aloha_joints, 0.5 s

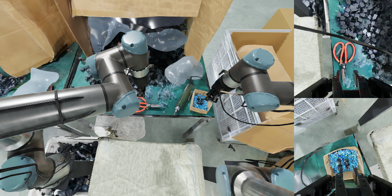R joints 90 -100 130 -125 -83 -65, 384 -310 123, 6 13 -99, -91 42 0, 27. L joints 28 -77 99 -114 -91 32, 375 36 170, 0 -4 -100, 100 -7 0, 36. Camera 57 -7 745, 45 4 -89, 4 -100 -2
[0.485, -1.350, 1.735, -1.987, -1.595, 0.554, 0.41, 1.568, -1.737, 2.275, -2.173, -1.442, -1.129, 0.31]

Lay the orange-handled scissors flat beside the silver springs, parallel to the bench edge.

[0.483, -1.354, 1.726, -1.978, -1.595, 0.551, 0.41, 1.568, -1.737, 2.275, -2.173, -1.442, -1.129, 0.32]
